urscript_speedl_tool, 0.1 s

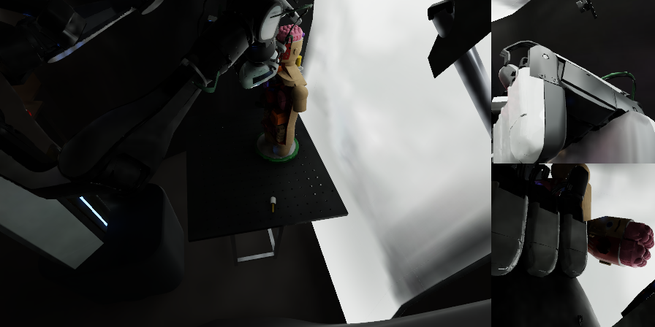R 7 248 611, 36 -19 91, -14 -98 -14, 85, tips 45 137 77, 52 25 83, 28 80 14, 41 79 -2, 54 79 -14. L 93 202 612, 14 98 -11, 26 -14 -96, 67, tips 36 -121 76, 37 -29 80, 23 -73 15, 37 -72 0, 52 -72 -12. Camera 630, -1 76 65, 100 2 0

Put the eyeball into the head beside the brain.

speedl(in_tool([0.000, 0.000, 0.000, 0.00, 0.00, 0.00]), a=5) # right
rq_move(32) # right
set_thumb([0.000, 0.000, 0.000]) # right
set_index([0.000, 0.000, 0.000]) # right
set_middle([0.000, 0.000, 0.000]) # right
set_ring([0.000, 0.000, 0.000]) # right
set_little([0.000, 0.000, 0.000]) # right
speedl(in_tool([0.000, 0.003, 0.000, 0.00, 0.00, 0.00]), a=5) # left
rq_move(69) # left
set_thumb([0.000, 0.000, 0.000]) # left
set_index([0.000, 0.000, 0.000]) # left
set_middle([0.000, 0.000, 0.000]) # left
set_ring([0.000, 0.000, 0.000]) # left
set_little([0.000, 0.000, 0.000]) # left
